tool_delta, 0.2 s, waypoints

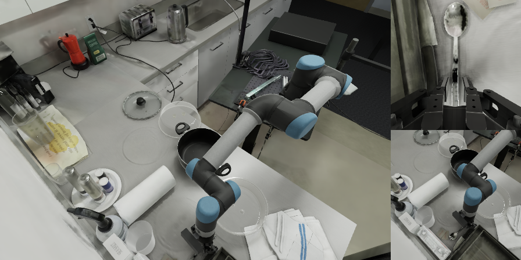R 30 1024 191, -4 98 -22, -67 14 73, 22. Camera 1048, 0 79 61, 100 0 0

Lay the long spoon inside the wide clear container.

R500500500500500500498
